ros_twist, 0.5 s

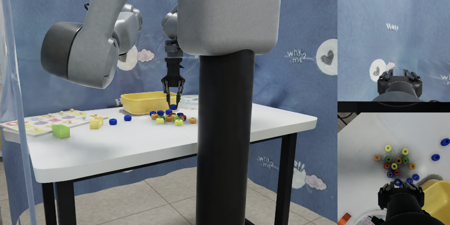R 415 -102 39, 0 0 -100, 60 80 0, 27. L 476 315 303, 81 57 -8, 58 -82 0, 39. Camera -556 464 268, 85 -48 -22, -49 -87 0

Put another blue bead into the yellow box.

right_twist: {linear: {x: 0.070, y: -0.005, z: 0.064}, angular: {x: 0.02, y: -0.11, z: -0.26}}
right_gripper: {position: 0.009}
left_twist: {linear: {x: 0.000, y: 0.000, z: 0.000}, angular: {x: 0.00, y: 0.00, z: 0.00}}
left_gripper: {position: 0.040}
